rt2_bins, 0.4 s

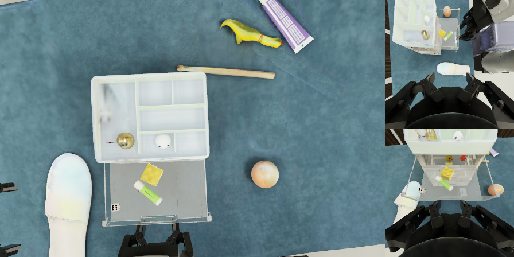R 264 82 150, 56 -3 -83, -5 -100 1, 53. L 323 298 311, 0 -27 -96, -100 1 0, 85. Camera 375 2 998, 9 -1 -100, -10 -99 0

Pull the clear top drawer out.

0 128 127 128 128 128 129 74 128 128 128 128 128 128 0
